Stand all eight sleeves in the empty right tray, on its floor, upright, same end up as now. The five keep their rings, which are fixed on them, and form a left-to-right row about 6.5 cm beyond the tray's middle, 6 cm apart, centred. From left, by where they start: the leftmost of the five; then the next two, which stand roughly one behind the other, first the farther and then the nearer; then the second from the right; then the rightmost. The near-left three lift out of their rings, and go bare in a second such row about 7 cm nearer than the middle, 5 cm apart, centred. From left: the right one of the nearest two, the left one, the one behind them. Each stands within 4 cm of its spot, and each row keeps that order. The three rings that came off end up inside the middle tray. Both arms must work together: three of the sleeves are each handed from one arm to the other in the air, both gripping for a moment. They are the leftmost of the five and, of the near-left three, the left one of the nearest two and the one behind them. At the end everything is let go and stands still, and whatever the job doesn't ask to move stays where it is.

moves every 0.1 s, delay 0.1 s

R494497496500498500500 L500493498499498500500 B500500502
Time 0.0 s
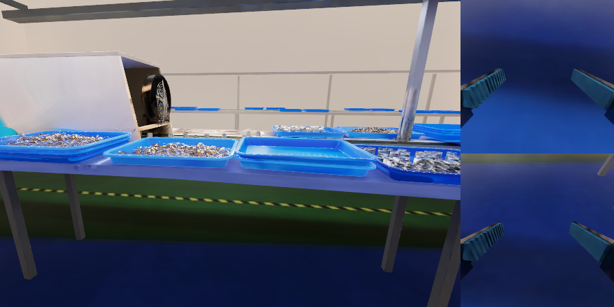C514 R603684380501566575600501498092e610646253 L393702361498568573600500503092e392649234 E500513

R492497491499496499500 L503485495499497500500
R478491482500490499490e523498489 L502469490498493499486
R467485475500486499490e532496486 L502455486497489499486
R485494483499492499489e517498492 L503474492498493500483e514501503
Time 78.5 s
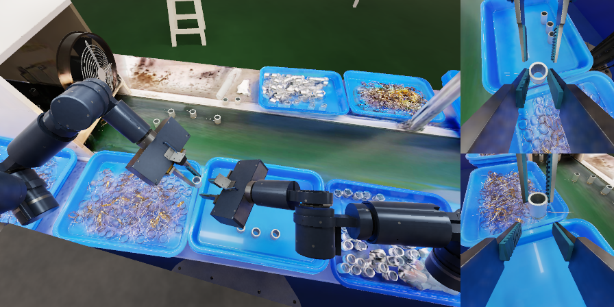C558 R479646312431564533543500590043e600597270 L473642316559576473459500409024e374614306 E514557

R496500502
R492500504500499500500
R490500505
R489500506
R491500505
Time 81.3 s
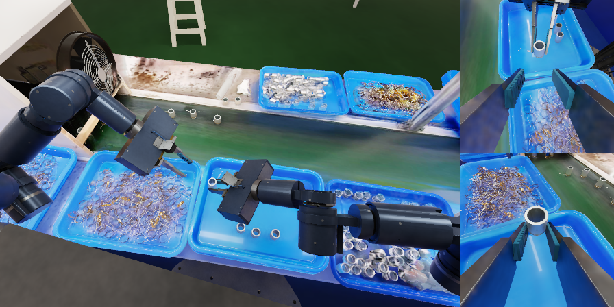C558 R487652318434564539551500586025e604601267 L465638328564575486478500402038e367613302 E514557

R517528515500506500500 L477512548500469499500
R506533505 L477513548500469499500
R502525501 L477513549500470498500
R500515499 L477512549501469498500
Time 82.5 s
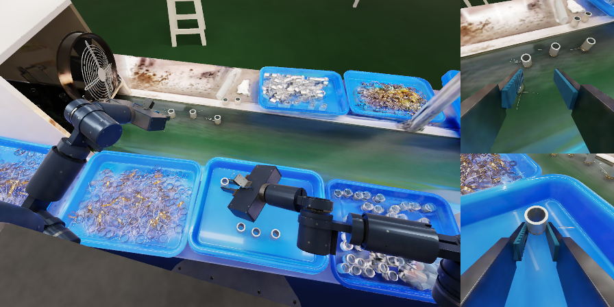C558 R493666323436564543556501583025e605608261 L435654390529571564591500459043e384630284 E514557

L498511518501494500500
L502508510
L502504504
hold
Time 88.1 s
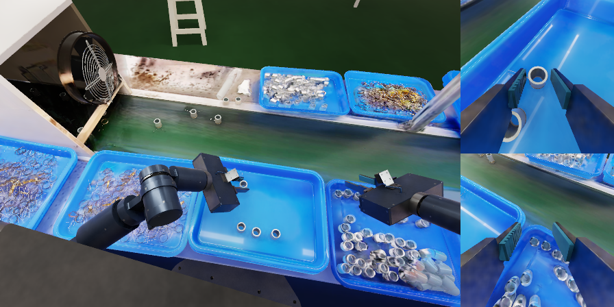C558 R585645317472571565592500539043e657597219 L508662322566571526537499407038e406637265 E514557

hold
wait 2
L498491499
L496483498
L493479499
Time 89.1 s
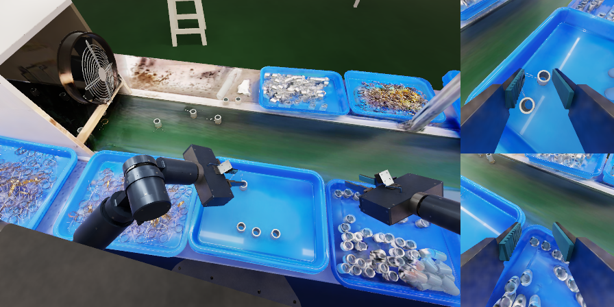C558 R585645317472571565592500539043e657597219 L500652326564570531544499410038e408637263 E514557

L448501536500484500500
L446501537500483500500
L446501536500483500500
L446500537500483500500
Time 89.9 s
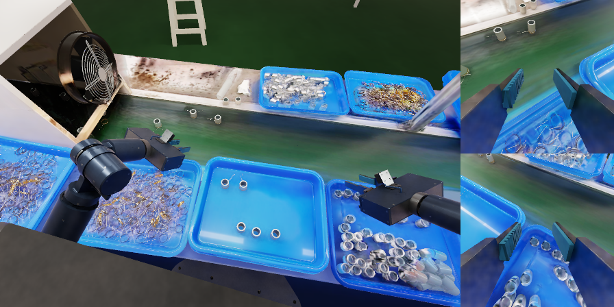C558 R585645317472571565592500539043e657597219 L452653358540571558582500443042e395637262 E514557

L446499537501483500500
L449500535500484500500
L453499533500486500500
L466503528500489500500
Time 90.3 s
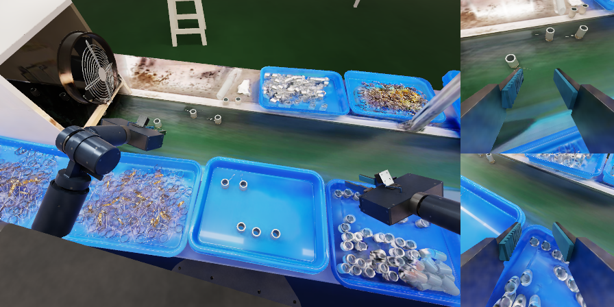C558 R585645317472571565592500539043e657597219 L430653373525571566594500465042e393636266 E514557

L478507524500492500500
L490508517501496500500
L500508510
L501504504
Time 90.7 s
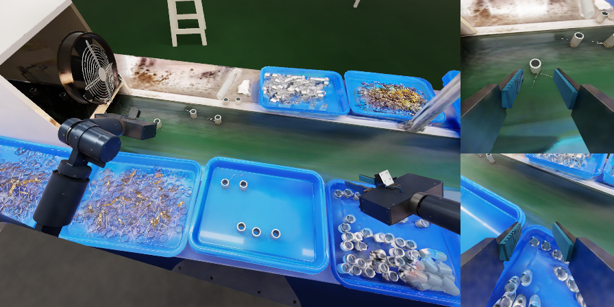C558 R585645317472571565592500539043e657597219 L424657381520570568596500471042e392635269 E514557

hold
hold
hold
L500506507
L500513514499500499500
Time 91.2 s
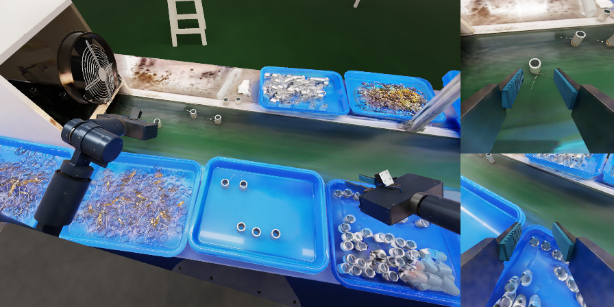C558 R585645317472571565592500539043e657597219 L424658382520570568596500472042e392635270 E514557

L502519519
L504522523
L503516518
L503509511
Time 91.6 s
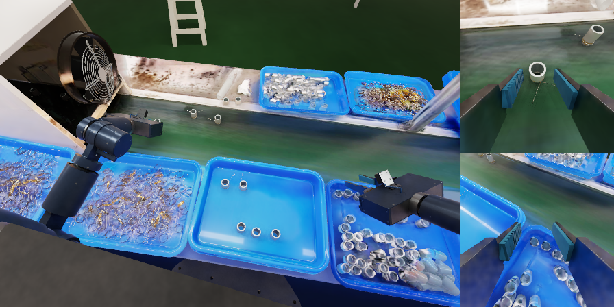C558 R585645317472571565592500539043e657597219 L426667390520571568596499472042e393634274 E514557

L502504505
hold
hold
hold
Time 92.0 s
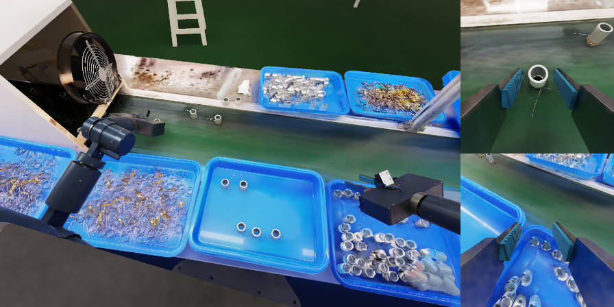C558 R585645317472571565592500539043e657597219 L426668392520571568596500472042e393634275 E514557

L500499500500500500476
L500499500500500500476
L500500500500500500493
L500500500500500500494
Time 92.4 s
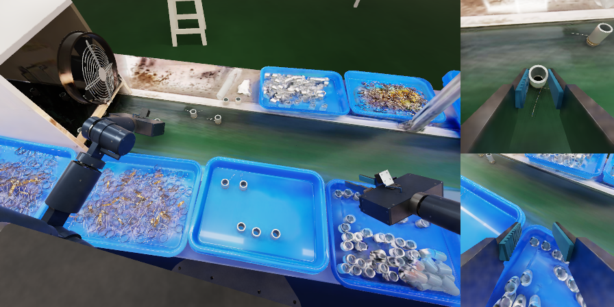C558 R585645317472571565592500539043e657597219 L426668392520571568596500472025e393634275 E514557

L500499500500500500494
L500500500500500500494
L500500500500500500504
hold
L500492500
L500484500
L500470495
L500459490
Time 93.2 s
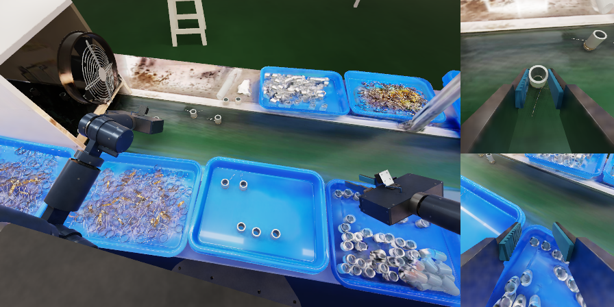C558 R585645317472571565592500539043e657597219 L426661391520571568596499472025e393633276 E514557

L515470483500505500500
L530485476500510500500
L544494467500513500500
L552499462500515500500
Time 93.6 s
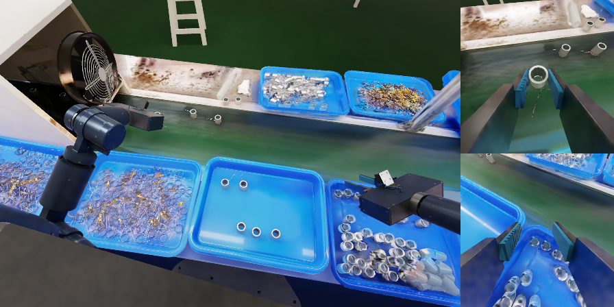C558 R585645317472571565592500539043e657597219 L437651381529570565592500460025e395634276 E514557

L554500461500515500500
L554500461500515500500
L554500461500516500500
L554499461500515500500
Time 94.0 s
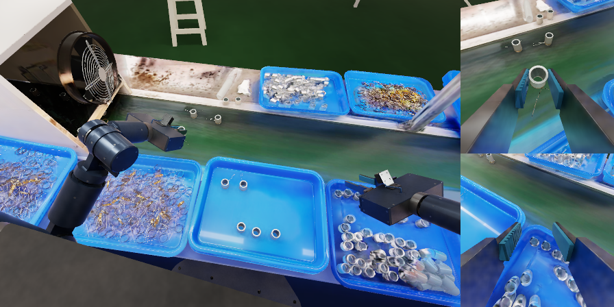C558 R585645317472571565592500539043e657597219 L461651364543570556579500439025e399635271 E514557

L555499461500515500500
L556499460500516500500
L555499461500516500500
L554499461500515500500
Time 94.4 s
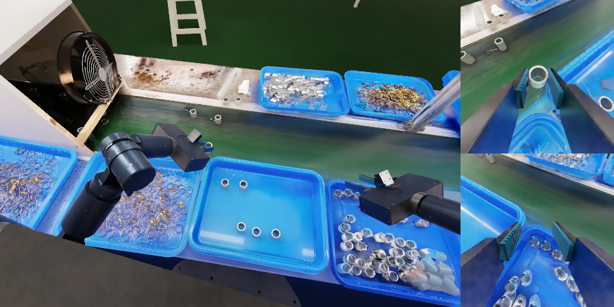C558 R585645317472571565592500539043e657597219 L486651347555570545563500422025e406636269 E514557

L554499461500515500500
L554499461500516500500
L552499462500515500500
L550498465500514500500
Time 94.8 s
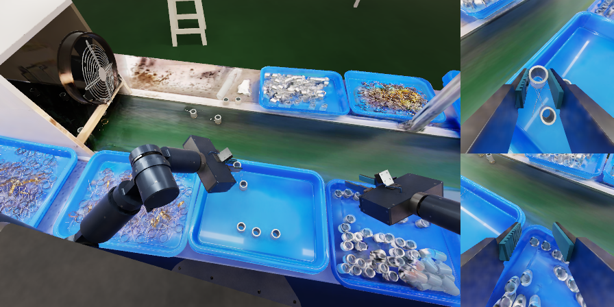C558 R585645317472571565592500539043e657597219 L508652329563571531544500410025e414635269 E514557

L541502471500512500500
L531505478500509500500
L517517487500505500500e507500488
L506529496e499503482
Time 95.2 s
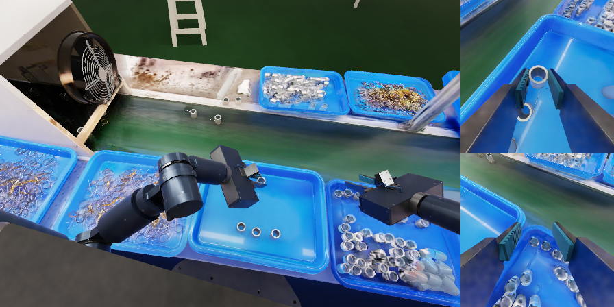C558 R585645317472571565592501539043e657597219 L523654320568570521530500405025e419634269 E514557

L502524498
L500515499
L499507500
hold
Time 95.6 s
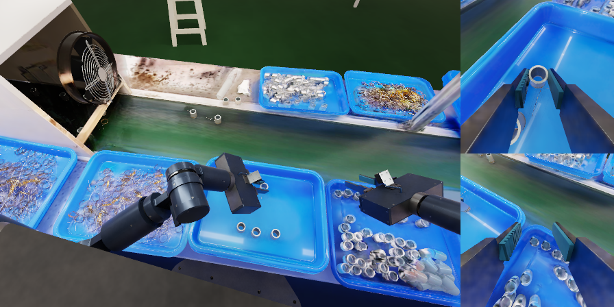C558 R585645317472571565592501539043e657597219 L524661319568570521530499405025e419634266 E514557

hold
hold
L500500500500500500514
L500500500500500500513
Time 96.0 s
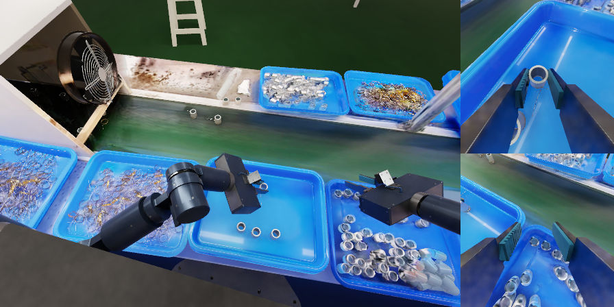C558 R585645317472571565592501539043e657597219 L524661319568570521530499405034e419634266 E514557

hold
hold
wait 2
L498491499
L495483498
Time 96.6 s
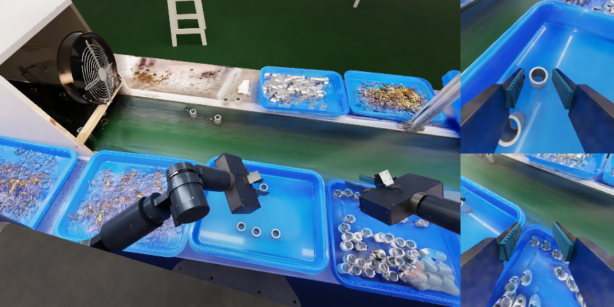C558 R585645317472571565592501539043e657597219 L523661319568571521530499405038e419634266 E514557

L494479499
L493477501
L485486514500496500500e504499497
L477497525500492500500e498501495
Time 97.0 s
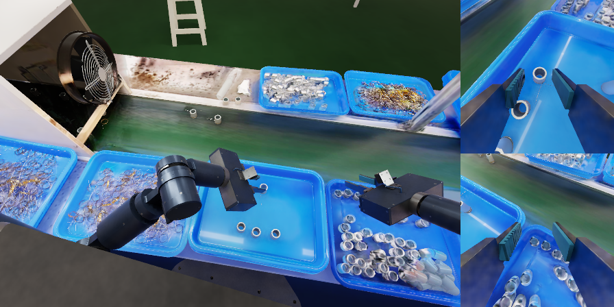C558 R585645317472571565592501539043e657597219 L518653321567571523532500405038e419634267 E514557

L466500537500488500500
L459500545500485500500
L457500548500485500500
L457500548500485501500
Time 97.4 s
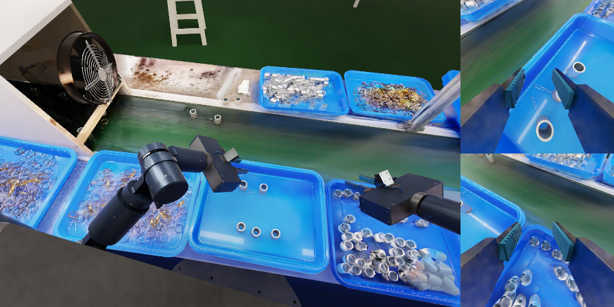C558 R585645317472571565592501539043e657597219 L502653339561571536551499414038e417635267 E514557

L457500548500485501500
L457500548501485500500
L456500549501485500505
L456500548500485500505
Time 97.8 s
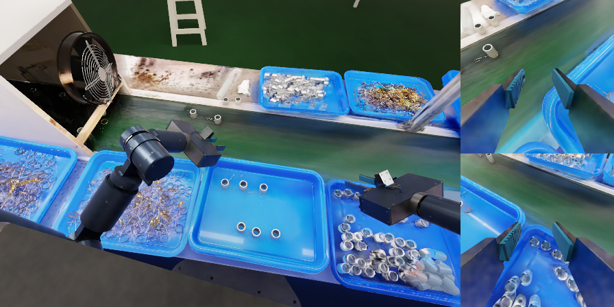C558 R585645317472571565592501539043e657597219 L483653361550571549570500428041e413634272 E514557

L457499548500485500500
L457499548500484500500
L460499545500485500500
L462499542500487500500
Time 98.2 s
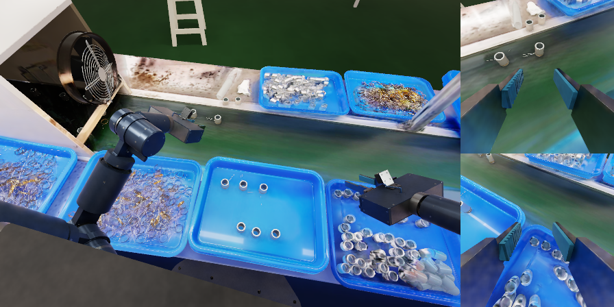C558 R585645317472571565592501539043e657597219 L465654381538571559584500446042e411632279 E514557

L474503535501491500500
L485507529501494500500
L494508519500497500500
L501508510
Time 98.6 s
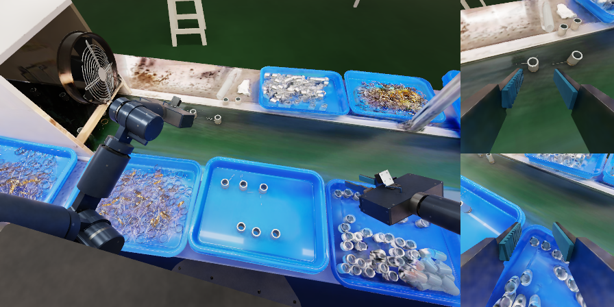C558 R585645317472571565592501539043e657597219 L456656394531571563589501455042e410630284 E514557

L502504504
hold
hold
hold
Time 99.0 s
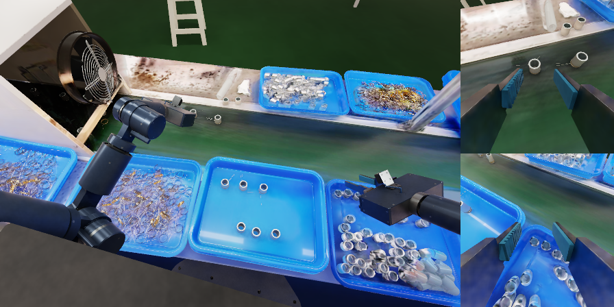C558 R585645317472571565592501539043e657597219 L457657395531571563589501455042e410629286 E514557

L500506506500499499500
L501513512
L504519518
L508523522
L507517516
